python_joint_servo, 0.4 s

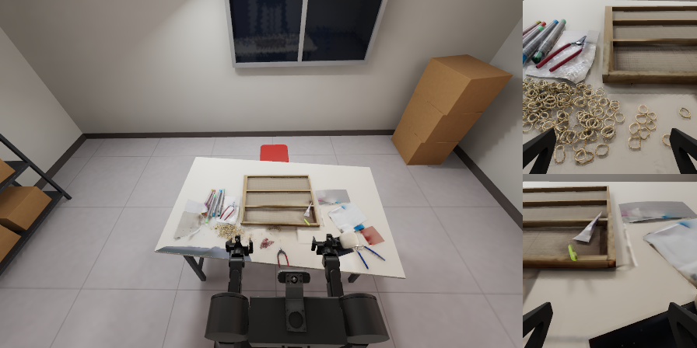R joints 4 4 -2 -105 -6 0 32, 440 -229 72, 93 0 -37, -1 -100 -2, 99. L joints -5 -6 0 105 5 1 -33, 437 229 65, 92 0 -39, 0 -100 0, 99. Camera -122 73 1216, 68 3 -74, 1 -100 -3
right.servo_j([0.077, 0.067, -0.028, -1.837, -0.096, 0.001, 0.563])
right.gripper.move(0.099)
left.servo_j([-0.091, -0.102, 0.009, 1.840, 0.094, 0.021, -0.576])
left.gripper.move(0.099)

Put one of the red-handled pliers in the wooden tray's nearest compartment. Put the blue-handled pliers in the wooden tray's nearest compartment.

right.servo_j([0.081, 0.193, -0.099, -1.869, -0.240, 0.088, 0.749])
right.gripper.move(0.043)
left.servo_j([0.043, -0.209, 0.016, 1.723, 0.207, -0.097, -0.688])
left.gripper.move(0.043)
